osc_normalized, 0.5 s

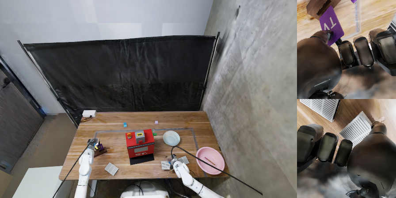R 377 -231 56, -6 0 -100, -100 -1 6, 64, tips -3 -121 247, -4 -201 248, 13 -140 144, 30 -147 140, 45 -146 122. L 555 388 130, 22 -4 -98, 87 45 17, 3, tips -33 152 232, -35 162 231, -17 145 148, 0 151 137, 18 158 128. Camera -85 -9 1340, 71 -4 -71, -5 -100 1

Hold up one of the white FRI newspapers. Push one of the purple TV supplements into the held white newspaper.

[0.003, 0.001, 0.013, -0.001, -0.002, 0.000, 0.57, 0.000, 0.000, 0.000, -0.002, -0.006, 0.000, 0.000, 0.000, 0.000, 0.000, 0.000, 0.000, 0.000, 0.000, 0.000, 0.006, 0.001, 0.018, 0.001, -0.004, 0.000, 1.00, 0.000, 0.000, 0.000, 0.000, 0.000, 0.000, 0.000, 0.000, 0.000, 0.000, 0.000, 0.000, 0.000, 0.000, 0.000]
